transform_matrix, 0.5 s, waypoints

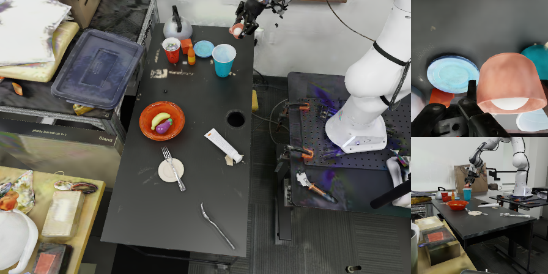R 423 -389 146, 41 14 -90, -39 92 -3, 58. Camera 475 586 1064, 4 -45 -89, -100 -8 -1
matrix: -0.826 -0.387 0.409 0.423 -0.362 0.922 0.139 -0.389 -0.431 -0.033 -0.902 0.146; gripper: 0.058

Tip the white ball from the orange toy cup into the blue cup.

matrix: -0.900 -0.422 -0.113 0.444 -0.418 0.907 -0.055 -0.323 0.126 -0.002 -0.992 0.185; gripper: 0.019
